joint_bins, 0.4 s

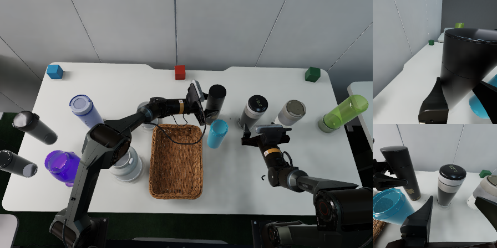R joints 6 90 -17 3 -45 -4, 356 -282 159, 90 6 -42, 7 -100 0, 95. L joints -29 139 -97 77 -42 -54, 458 -114 138, 27 -90 -34, -96 -29 -1, 63. Camera 5 1 923, 42 -2 -91, 1 -100 2

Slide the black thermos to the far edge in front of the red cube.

128 128 128 128 128 128 248 128 111 138 123 142 121 58
